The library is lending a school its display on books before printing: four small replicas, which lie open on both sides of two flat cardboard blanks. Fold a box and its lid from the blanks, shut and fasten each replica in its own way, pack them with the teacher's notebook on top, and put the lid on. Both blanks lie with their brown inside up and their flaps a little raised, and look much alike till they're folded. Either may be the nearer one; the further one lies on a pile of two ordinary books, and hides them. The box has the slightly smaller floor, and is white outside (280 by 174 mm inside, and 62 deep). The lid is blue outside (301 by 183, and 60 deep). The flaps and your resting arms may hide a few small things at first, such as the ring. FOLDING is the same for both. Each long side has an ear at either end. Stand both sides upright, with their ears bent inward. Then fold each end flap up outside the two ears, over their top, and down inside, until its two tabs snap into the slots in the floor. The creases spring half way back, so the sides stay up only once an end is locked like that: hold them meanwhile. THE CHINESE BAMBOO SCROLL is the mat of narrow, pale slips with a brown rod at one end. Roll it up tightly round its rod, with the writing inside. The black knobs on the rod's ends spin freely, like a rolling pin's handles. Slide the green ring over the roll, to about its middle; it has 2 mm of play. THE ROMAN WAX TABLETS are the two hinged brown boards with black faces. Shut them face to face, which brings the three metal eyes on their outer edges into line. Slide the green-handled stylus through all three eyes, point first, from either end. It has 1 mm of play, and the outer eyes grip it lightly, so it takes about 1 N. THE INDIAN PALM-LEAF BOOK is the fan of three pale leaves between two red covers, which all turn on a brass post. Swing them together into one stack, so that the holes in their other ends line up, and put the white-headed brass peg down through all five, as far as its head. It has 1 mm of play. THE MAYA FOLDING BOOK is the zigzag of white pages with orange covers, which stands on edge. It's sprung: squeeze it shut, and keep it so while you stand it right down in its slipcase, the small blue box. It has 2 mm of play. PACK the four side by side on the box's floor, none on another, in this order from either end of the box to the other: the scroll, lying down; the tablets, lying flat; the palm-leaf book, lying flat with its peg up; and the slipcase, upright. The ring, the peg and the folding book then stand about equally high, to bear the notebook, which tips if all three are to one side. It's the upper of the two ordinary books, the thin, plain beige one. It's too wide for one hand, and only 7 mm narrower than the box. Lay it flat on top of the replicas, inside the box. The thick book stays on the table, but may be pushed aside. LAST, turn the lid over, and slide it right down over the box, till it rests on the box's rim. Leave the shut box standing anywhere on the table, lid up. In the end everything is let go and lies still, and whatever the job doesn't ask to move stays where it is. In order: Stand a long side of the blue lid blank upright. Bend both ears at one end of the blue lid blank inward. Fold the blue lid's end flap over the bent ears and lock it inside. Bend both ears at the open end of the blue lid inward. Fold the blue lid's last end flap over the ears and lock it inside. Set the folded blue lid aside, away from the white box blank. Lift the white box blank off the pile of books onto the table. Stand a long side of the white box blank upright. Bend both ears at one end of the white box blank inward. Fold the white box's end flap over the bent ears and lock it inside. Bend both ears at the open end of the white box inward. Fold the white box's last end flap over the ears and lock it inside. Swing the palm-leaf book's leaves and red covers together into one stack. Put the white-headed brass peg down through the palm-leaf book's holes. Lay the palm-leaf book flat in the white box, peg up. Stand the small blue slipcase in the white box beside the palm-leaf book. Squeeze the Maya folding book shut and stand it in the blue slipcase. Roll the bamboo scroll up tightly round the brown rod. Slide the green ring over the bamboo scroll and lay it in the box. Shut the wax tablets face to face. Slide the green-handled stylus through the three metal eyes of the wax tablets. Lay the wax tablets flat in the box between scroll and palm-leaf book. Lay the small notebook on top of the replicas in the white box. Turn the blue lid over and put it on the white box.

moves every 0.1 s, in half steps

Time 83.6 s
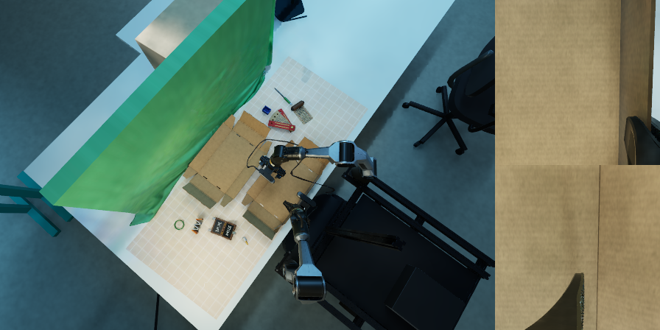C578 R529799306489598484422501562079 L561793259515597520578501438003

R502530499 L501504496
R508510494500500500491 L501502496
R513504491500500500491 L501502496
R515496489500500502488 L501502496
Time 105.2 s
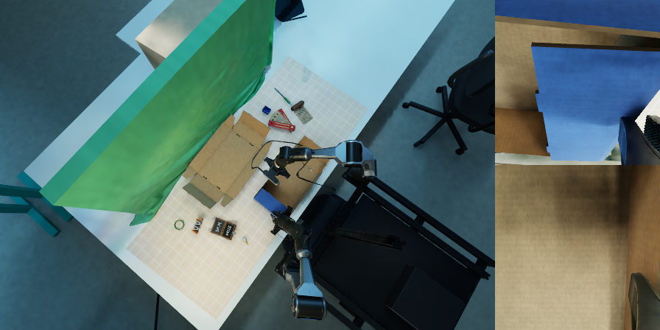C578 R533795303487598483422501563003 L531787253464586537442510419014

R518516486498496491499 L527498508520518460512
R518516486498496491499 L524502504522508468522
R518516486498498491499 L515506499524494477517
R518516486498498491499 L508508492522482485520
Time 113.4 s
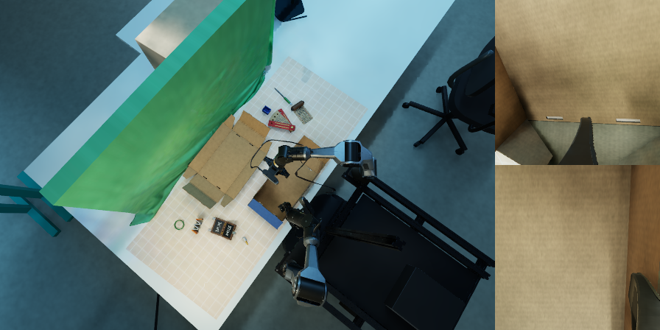C578 R532795304488598482422502563003 L545791256466591523553538424064

R515514487498498491499 L508514494489502493500
R513514487498498491499 L506516491492494490500
R516514485496498491499 L504514491494492490500
R516514485496498491499 L504512491496496493500
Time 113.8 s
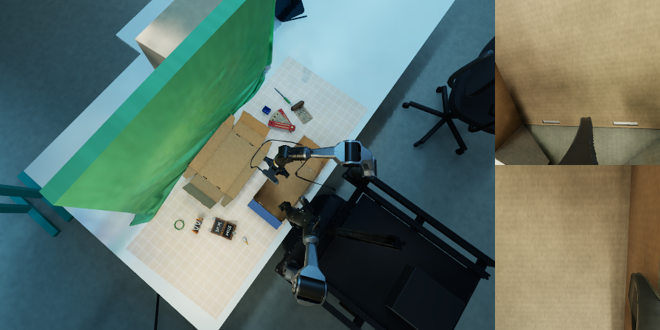C578 R532795304488598482422502563003 L545791256468593521555536424064

R515514487498498491499 L504512491495498495500
R515514487498498491499 L504512491495500497500
R516514485496498491499 L504512491495500497500
R516514485496498491499 L504512491495500497500
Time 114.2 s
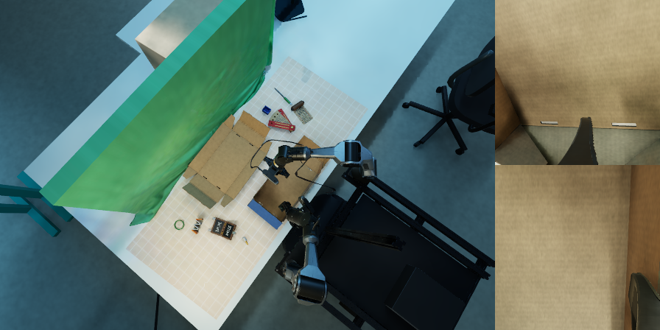C578 R532795304488598482422502563003 L546792256469593520555535424064

R515516487498498491499 L504510491
R515514487498498491499 L502506492
R515514487498498491499 L502504492
R516514485496498491499 L499504494
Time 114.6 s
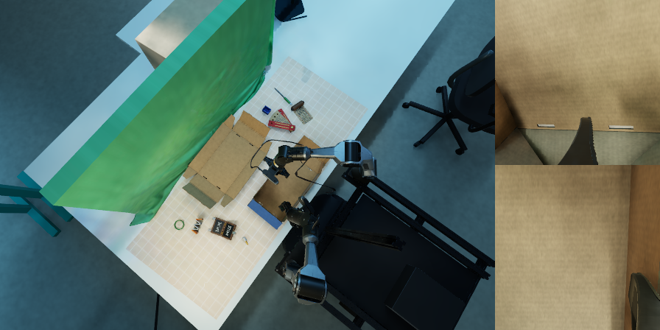C578 R532795304488598482422502563003 L546792256470593519556534424064

R515514487496498491499 L499502494
R515514487498498491499 L499502494
R515514487498498491499 L499502496
R516514485496498491499 L499502496
R516514485496498491499 L499502496
R515514487498498491499 L499502496
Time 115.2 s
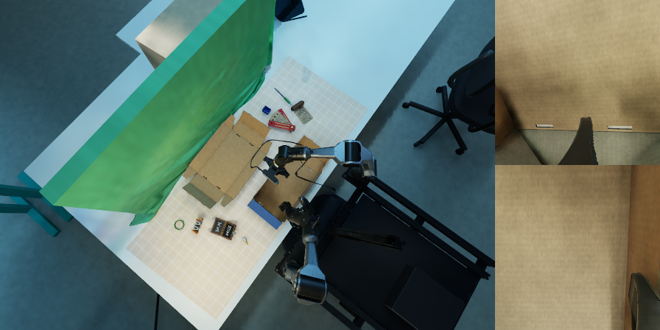C578 R532795304488598482422502563003 L546792255470594519556533424064

R515516487498498491499
R515514487496498491499
R515514487496498491499
R515514487498498491499
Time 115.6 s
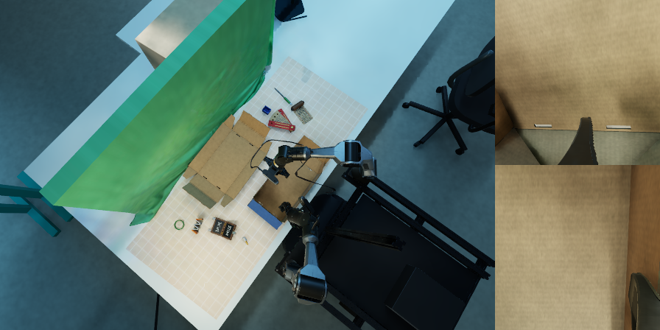C578 R532795304488598482422502563003 L546793255470594519556533424064

R515514487498498491499 L497492497514490503500
R515514487496498491499 L493484494525480506500
R516514485496498491499 L489476493535470508506
R515514487498498491499 L486468499541468510506
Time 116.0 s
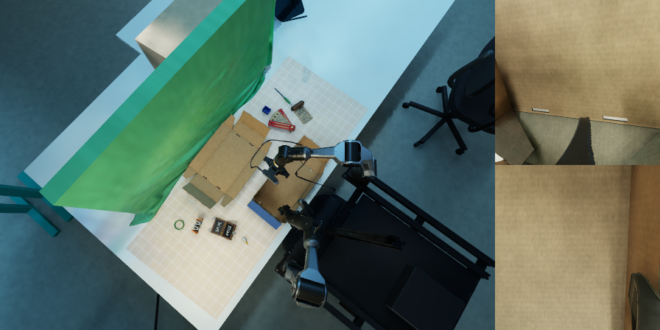C578 R532795304488598482422502563003 L545792253465590524562542434068

R515516487498498491499 L486466499539464509509
R516514485498498491499 L484468496537460507506
R516514485496498491499 L481466491534456504510
R515514487496498491499 L480466489533456502507
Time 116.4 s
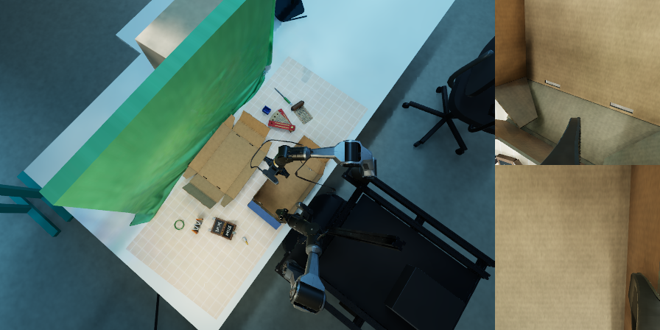C578 R532795304488598482422502563003 L543789251456584531572554457080

R515514487498498491499 L479472487530454497506
R515514487498498491499 L479478485525454492500
R516516485496498491499 L479484483522454487500
R516516485496496491499 L478488478520454484500
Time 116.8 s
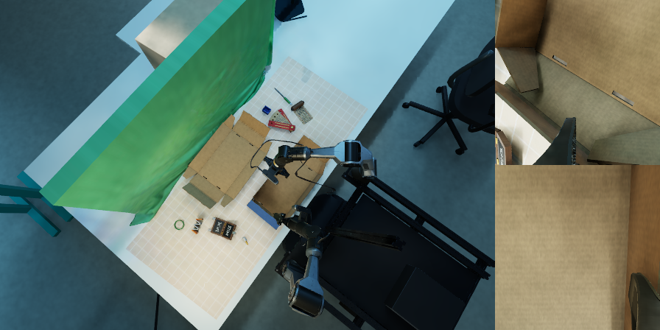C578 R532795304488598482423502563003 L542787249454583531582553480084

R516514485498496491499 L480496479520454476500
R516514485498496491499 L483500477517454471500
R516514485496496489499 L487504478516458467500
R518514486498496489499 L488506481518460467500
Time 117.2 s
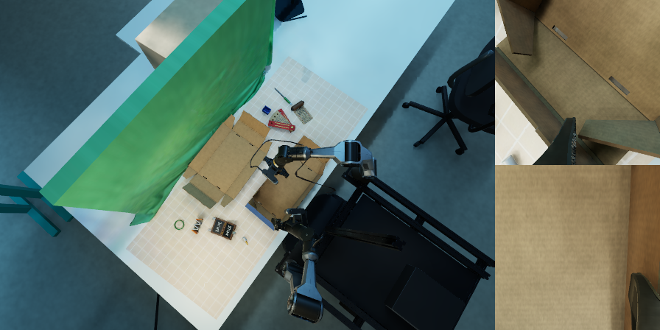C578 R532795304488598482423502564003 L540788246460588528591540504084

R518514486498494489499 L490508481519464465500
R520516486498494489499 L492510484521464464500
R520514486498494489499 L493510486521468462500
R520514486498494491499 L495510488523472462500
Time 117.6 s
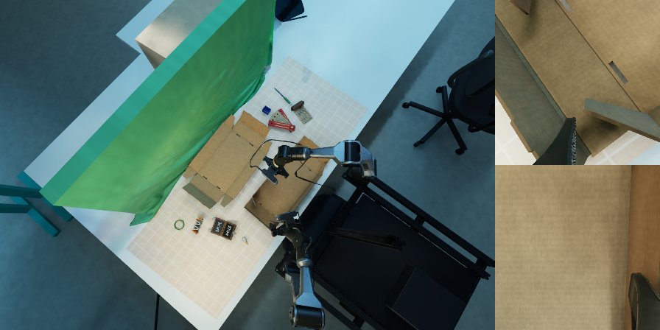C578 R532795304488598482424502565003 L538791242473592529595520525084

R520514486498494491499 L498510491523476462500
R520514486498492491499 L499510494526478461500
R520514486498492491499 L503510503528486459500
R520514486498492491499 L509510506525492463500
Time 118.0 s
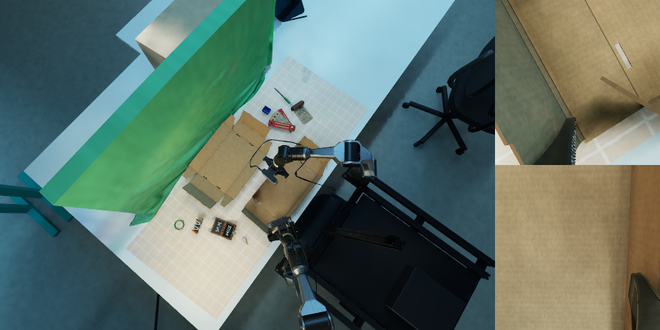C578 R532795304488598482424502565003 L538795239490593535593496537084

R520514486498492489499 L505502515527498472500
R520514486498492491499 L506492526518512484492
R520514486498492491499 L506488534510526492492
R520514486498492491499 L504484536498530508490
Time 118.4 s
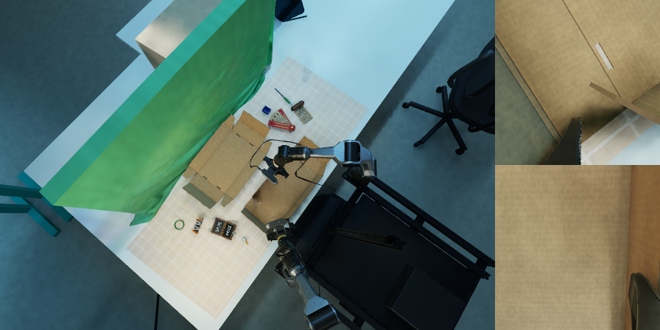C578 R532795304488598482424502565003 L541796240503591541594483529076

R520514486498492491499 L502480535491530519494
R520514486498492491499 L500476535490528526494
R520514486498492491499 L499478531489528528500
R520514486498492491499 L499480531490528526500
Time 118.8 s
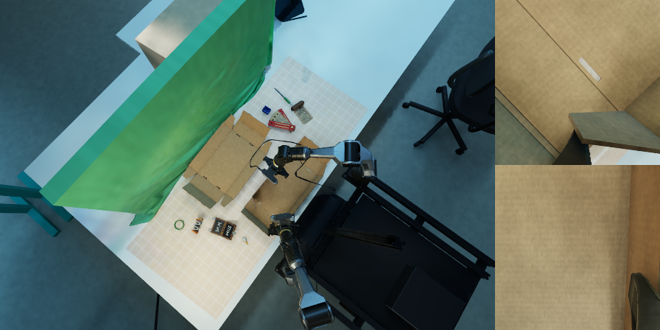C578 R532795304488598482424502565003 L542795243499595532599497511069

R520514486498492491499 L498480533492526523500
R520514486498492491499 L496482532496520518500
R520514486498492491499 L498482533497522512500
R520514486498492491499 L500482535496526507500
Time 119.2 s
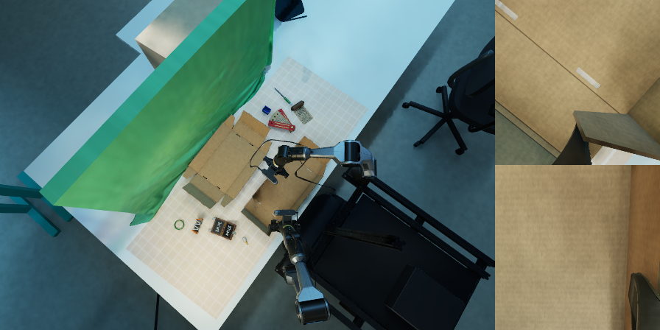C578 R532795304488598482424502565003 L542795244494596526600506500069

R520514486498492491499 L500484535497524505500
R520514486498492491499 L501484531501518502500
R520514486498492491499 L502484527506508501500
R520514486498492491499 L502484525508502500500
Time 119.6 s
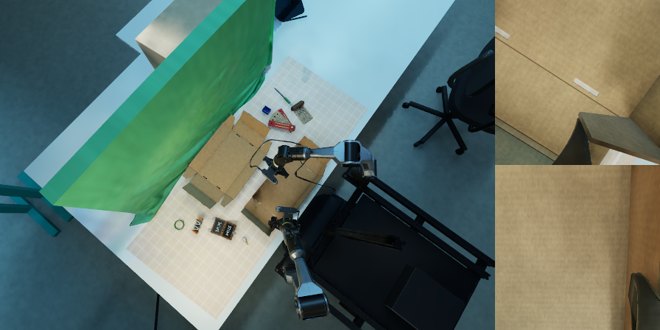C578 R532795304488598482424502565003 L542794245495598522599508488069

R520514486498492489499 L501484523508500500500
R520514486498492491499 L501484523508500500500
R520514486498492491499 L501484523508500500500
R520514486498492491499 L501486521508498500500
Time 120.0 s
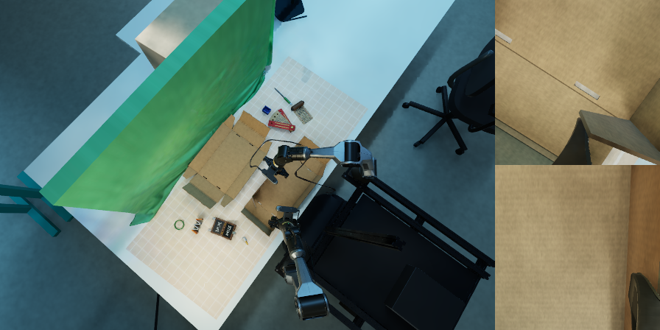C578 R532795304488598482424502565003 L542794246495597523599508487069

R520514486498492491499 L502490517506498499500
R520514486498492491499 L502494511
R520514486498492491499 L501496506
R520514486498492491499 L501498504
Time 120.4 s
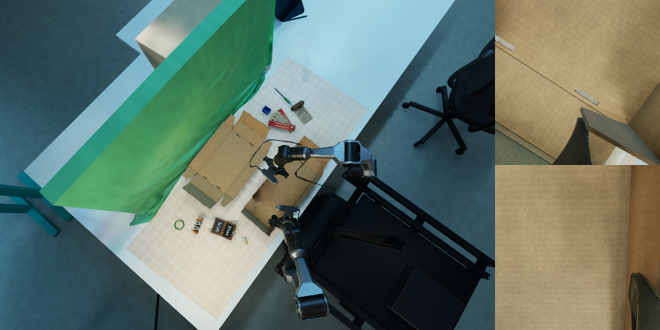C578 R532795304488598482424502565003 L542793248495597524599508487069

R520514486498492491499 L499498504
R520514486498492491499 L499498504
R520514486498492491499
R520514486498492491499
R520514486498492491499
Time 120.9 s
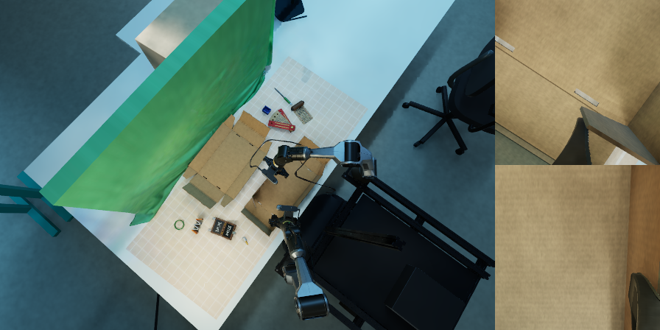C578 R532795304488598482424502565003 L542793248495597524599508488069

R520514486498492491499 L500478500
R520514486498492491499 L501456494
R520514486498492491499 L502438490500500500505
R520514486498492491499 L504432482498500500505
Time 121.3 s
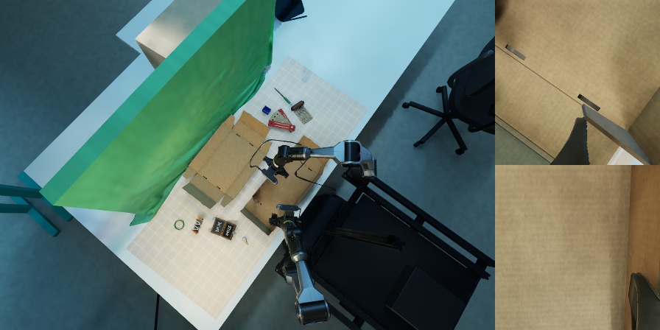C578 R532795304488598482424502564003 L542785250495596528599509489072

R520514486498494491499 L497436470
R520514486498494491499 L491440459492502500500
R520514486498494491499 L485444453490504500500
R520514486498494491499 L482448446488504499500
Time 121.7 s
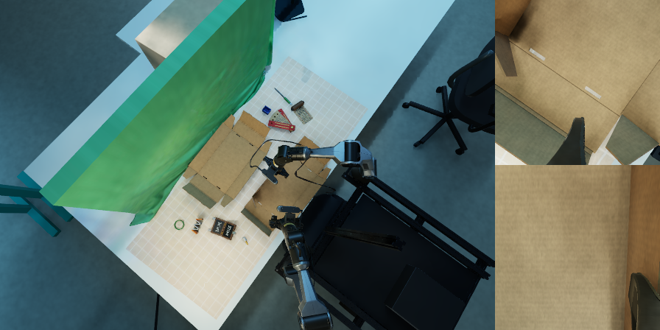C578 R532795304488598482424502564003 L540774248495595530599509490073

R520514486498494491499 L463476442493502496482
R520514486498494491499 L445500437498500493482
R520514486498494491499 L435518437502500490490
R520514486498494491499 L437530436504502493480
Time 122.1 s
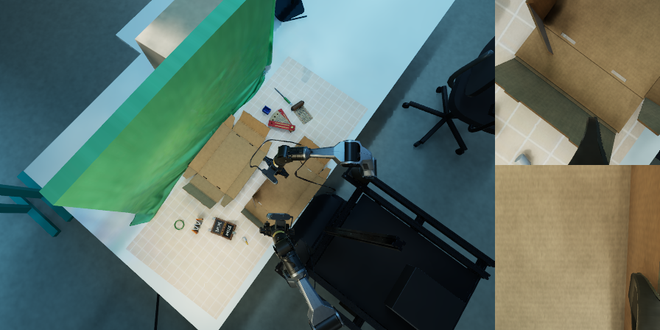C578 R532795304488598482424502564003 L528770242495594534600507495052

R520514486498494491499 L441532438509502496481
R520514486498494491499 L444532443513500497490
R520514486498494491499 L455548448514502495480
R520514486498494491499 L468564451513506491481
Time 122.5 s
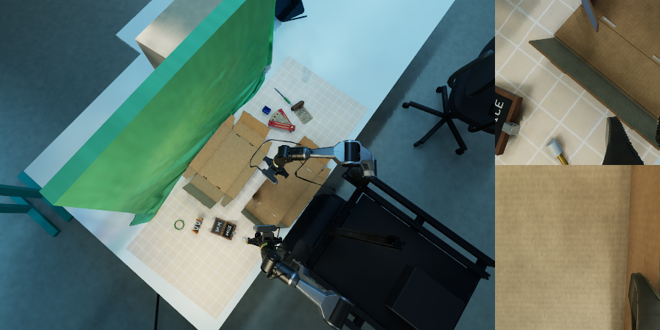C578 R532795304488598482424502564003 L516774234492590543600509501025

R520514486498494491499 L480576456512510486490
R520514486498494491499 L501588471513518479480
R520514486498494491499 L516594485516524475481
R520514486498494491499 L528588496516526475493
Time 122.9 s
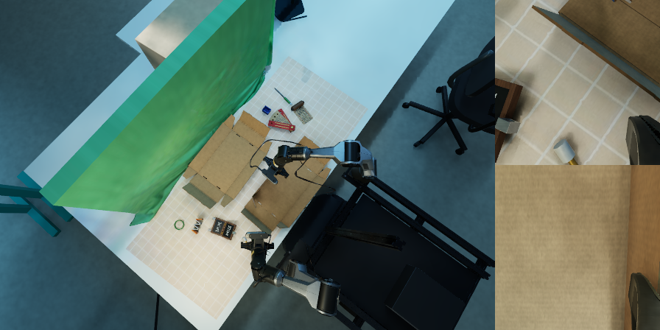C578 R532795304488598482424502564003 L511787230500587550600502496000

R520514486498494491499 L539556509513520480500
R520514486498494491499 L547528519508512485500
R520514486498494491499 L554512525505508489500
R520514486498494491499 L557510528503508488500
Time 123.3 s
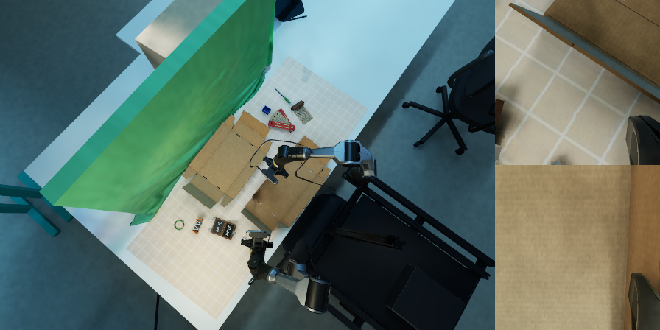C578 R532795304488598482424502564003 L513791232504585553600500491000

R520514486498494491499 L562488533513510491500
R520514486498494491499 L565464538522512493500
R520514486498494491499 L570454543520510493500
R520514486498494491499 L577454547515512489500
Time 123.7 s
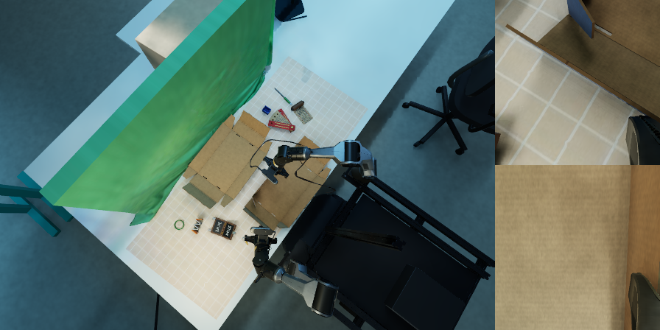C578 R532795304488598482424502564003 L517786239502581559599505490000

R520514486498494491499 L549478510507510487500
R520514486498494491499 L516500469503508486500
R520514486498494491499 L505508460501510488500
R520514486498494491499 L534516461491504487540
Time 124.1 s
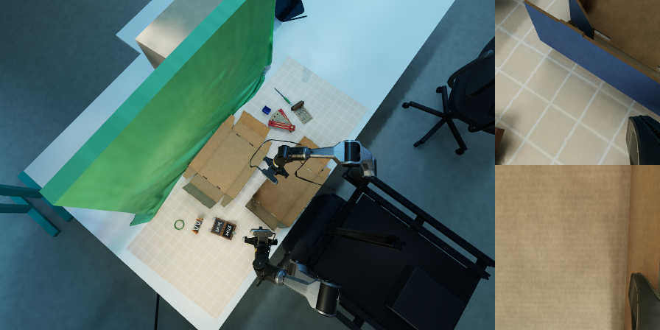C578 R532795304488598482424502564003 L516784236502580560600503492005

R520514486498494491499 L564522466483500484540
R520514486498494491499 L571522470483496484537
R520514486498494491499 L571524470485496486540
R520514486498494491499 L564524472486496488540
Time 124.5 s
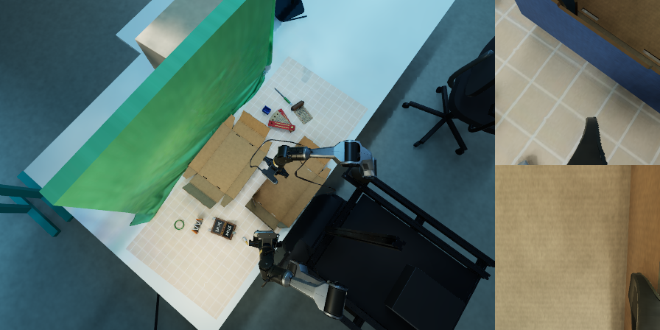C578 R532795304488598482424502564003 L521786232501584554600501497066

R520514486498494491499 L559522475488498491538
R520514486498494491499 L557522479488500489521
R520514486498494491499 L552520480490502489508
R520514486498494491499 L548520481492502490500
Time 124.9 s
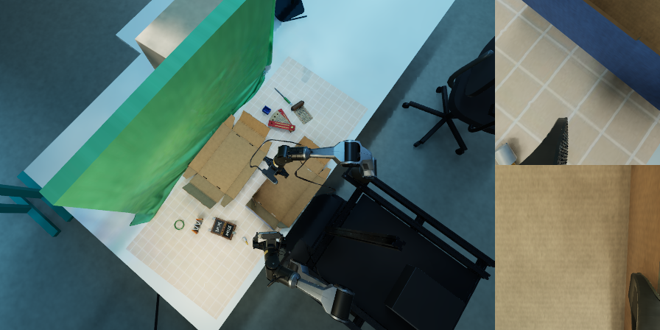C578 R532795304488598482424502564003 L525787230499586551600500501095

R520514486498494491499 L546520480492502492500
R520514486498494491499 L547520483492502492500
R520514486498494491499 L545520482492502492500
R520514486498494491499 L539518485492504490500
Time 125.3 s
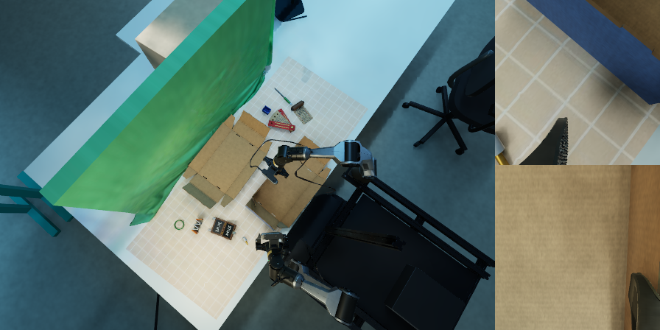C578 R532795304488598482424502564003 L528788229497587549600501504095

R520514486498494491499 L534516488494506490500
R520514486498494491499 L531516489494506490500
R520514486498494491499 L531514489496506491500
R520514486498494491499 L531514489496506491500
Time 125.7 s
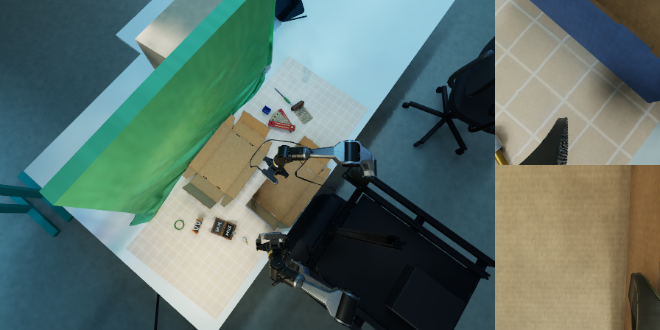C578 R532795304488598482424502564003 L528788228497588548600501504095

R520514486498494491499 L531514489496508491500
R520514486498494491499 L525512492496506493500
R520514486498494491499 L520508494498506493500
R520514486498494491499 L513504497
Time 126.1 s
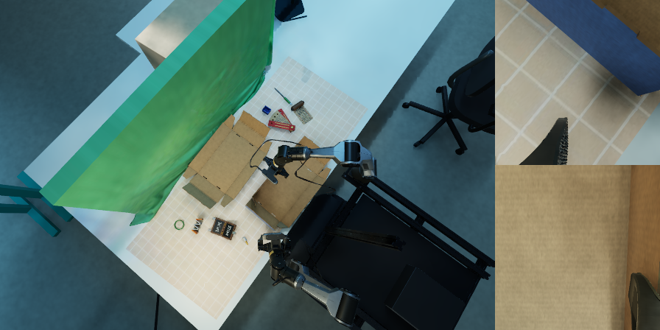C578 R532795304488598482424502564003 L531790227501588547600498503095

R520514486498494491499 L508502500
R520514486498494491499
R520514486498494491499
R520514486498494491499
R520514486498494491499 L501522502
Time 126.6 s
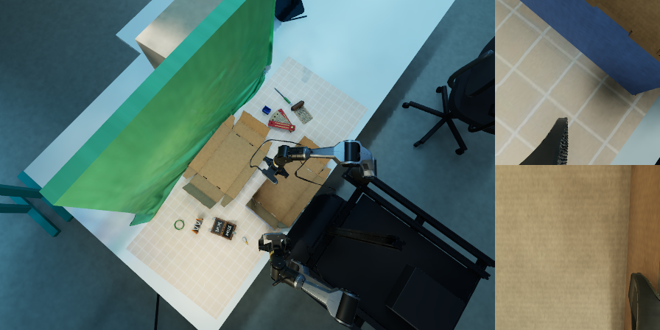C578 R532795304488598482424502564003 L532790227502588547600497501095

R520514486498494491499 L505546503
R520514486498494491499 L504562507
R520514486498494491499 L500568510
R520514486498494491499 L508544518505506503500
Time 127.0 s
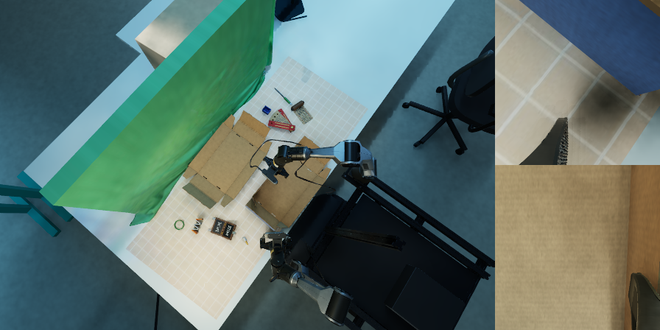C578 R532795304488598482424502564003 L534799228503588547600497500095

R520514486498494491499 L518522527507516504500
R520514486498494491499 L529506534510524500500
R520514486498494491499 L533504535511528498500
R520514486498494491499 L531498534508516502505
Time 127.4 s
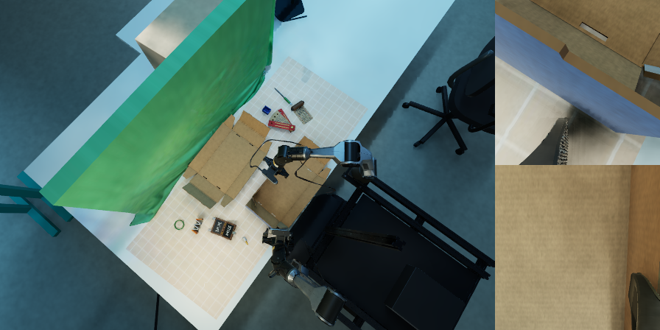C578 R532795304488598482424502564003 L539800233509585551599498485096

R520514486498494491499 L528494536505504505505
R520514486498494491499 L520490536501488506500
R520514486498494491499 L512484538499476506500
R520514486498494491499 L505476540495470503485
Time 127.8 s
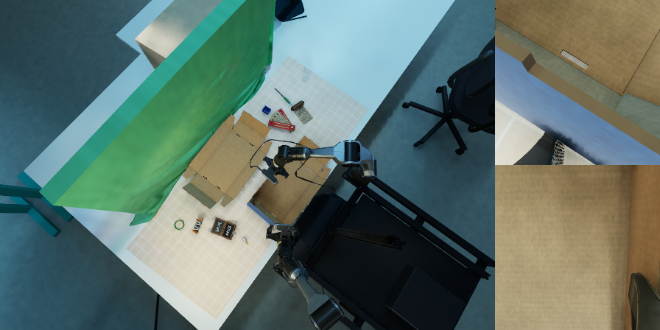C578 R532795304488598482423502564003 L543800238505586550599500489096

R520514486498494491499 L496470542491470502485
R519514488498494491499 L489464547489476504477
R517514488498496491499 L484462550486482505485
R517514488498496491499 L477460554488490514482
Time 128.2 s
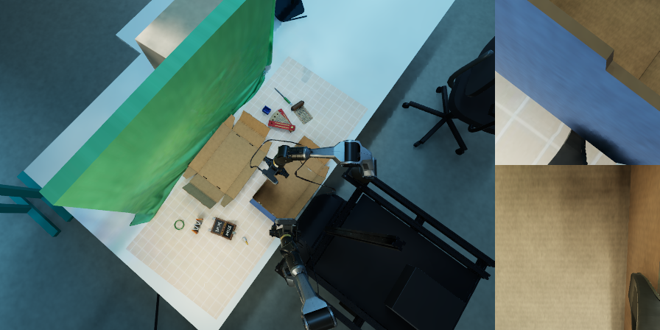C578 R532795304488598482423503564003 L544797240501592539600500498070

R517514488498496491499 L472460557491496520489
R517514488498496491499 L472464555493508527500
R517514488498496491499 L478470550493516529500
R517514488498496491499 L486476542499514520500
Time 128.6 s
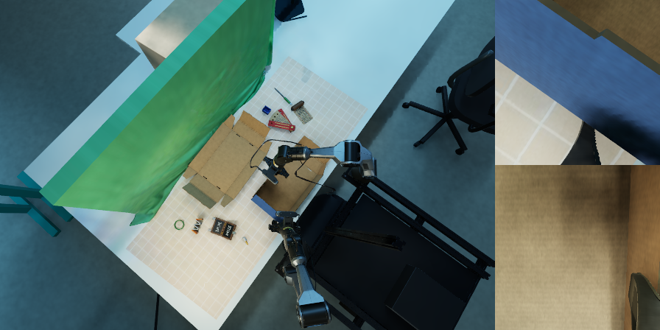C578 R532795304488598482423503564003 L541794244491595528599512491062

R517514488498496491499 L492480535504508511500
R517514488498496491499 L494482534509502504500
R517514488498496491499 L496484532510500502500
R517514488498496491499 L496484532512500503500
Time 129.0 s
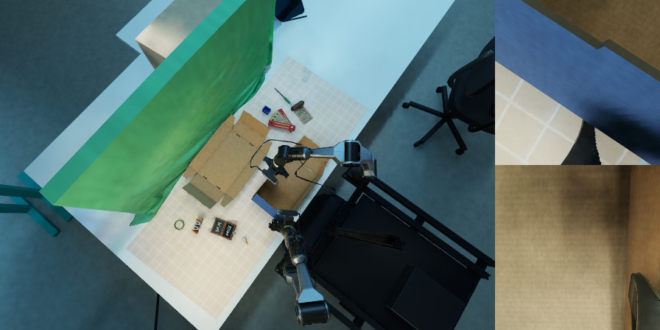C578 R532795304488598482423503564003 L540794244489596527598514489062

R517514488498496491499 L496484532512500503500
R517514488498496491499 L497484530510500500500
R517514488498496491499 L500488525510500500500
R517514488498496491499 L501490521508500500500
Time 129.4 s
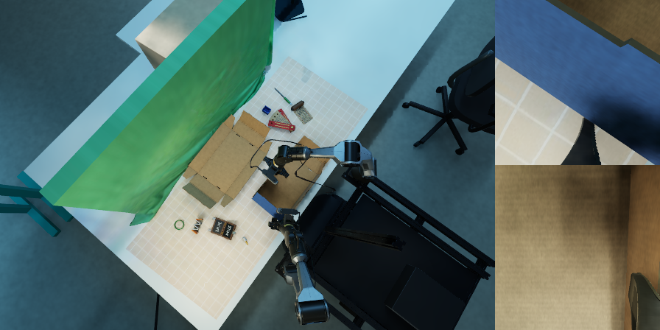C578 R532795304488598482423503564003 L540793246488595528598516489062

R517514488498496491499 L501494515506500499500
R517514488498496491499 L500494510
R518514486498496491499 L501496506
R517514488498496491499
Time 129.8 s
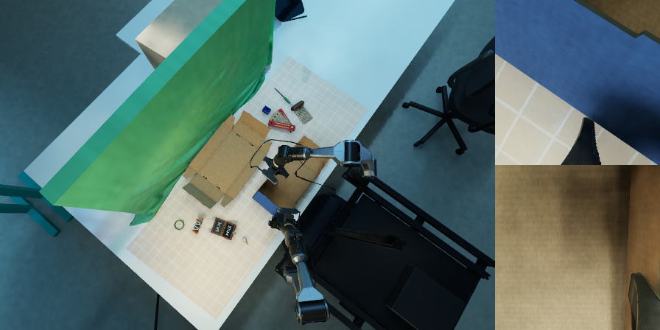C578 R532795304488598482423503564003 L540792247488595530598516490062

R517514488498496491499
R517514488498496491499 L501494504498502516506
R517514488498496491499 L502490507494506532506
R517514488498496491499 L501488506492508543507
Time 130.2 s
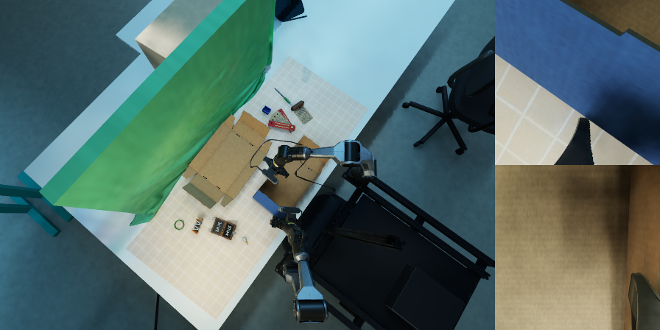C578 R532795304488598481423503563003 L541792248480594529596524489068

R518514486498496491499 L496484507493512548500
R518514486498496491499 L497484512492522543500
R518514486498498491499 L498484516491528539500
R516514485498498491499 L501486521490538533500
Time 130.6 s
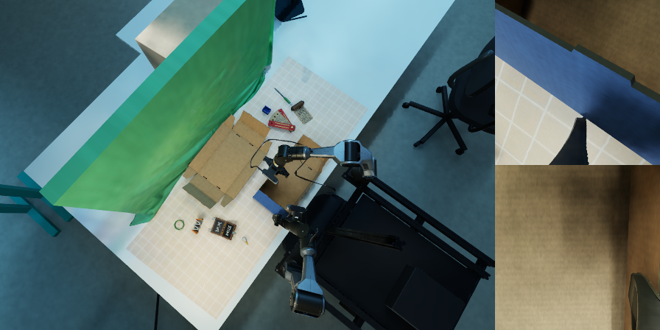C578 R532795304488598481422503562003 L540791248463590525588542479071

R516514485498498491499 L504486526489546528500
R516514483498500491499 L508488529488554524500
R515514481498500491499 L512490534485558521500
R515514479498500491499 L516496535482560514495
